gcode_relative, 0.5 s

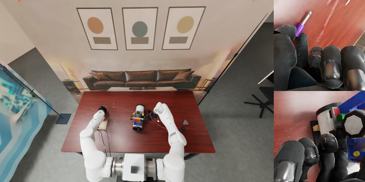R 451 -71 172, -57 82 -2, -5 -1 100, 32, tips -56 -130 168, -27 -169 162, -30 -151 102, -14 -149 95, -2 -130 70. L 603 450 4, -1 26 -97, 100 8 1, 8, tips -15 145 196, -5 152 183, -1 133 118, 2 131 100, 14 126 83. Camera -71 -30 1282, 63 4 -77, 4 -100 -2

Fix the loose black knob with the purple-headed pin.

T1 G91 G1 X0.0 Y0.0 Z0.0 A0.0 B0.0 C0.0 S25.1
T2 G91 G1 X1.3 Y-1.6 Z18.9 A-0.2 B-0.3 C-0.1 S1.5
